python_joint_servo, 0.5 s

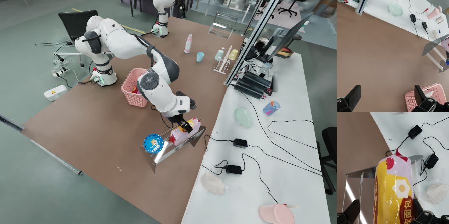R joints -25 47 0 -56 26 119 -99, 806 -800 274, 43 23 -87, 84 -46 30, 88. L joints -37 -9 -14 -122 3 156 -62, 431 9 458, 47 -50 -73, 1 -82 57, 88. Camera 838 -1155 884, -20 54 -82, 89 44 8
right.servo_j([-0.440, 0.824, 0.006, -0.971, 0.454, 2.073, -1.720])
right.gripper.move(0.088)
left.servo_j([-0.642, -0.150, -0.237, -2.121, 0.053, 2.727, -1.082])
left.gripper.move(0.088)

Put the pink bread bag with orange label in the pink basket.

right.servo_j([-0.442, 0.848, 0.001, -0.913, 0.445, 2.019, -1.699])
right.gripper.move(0.069)
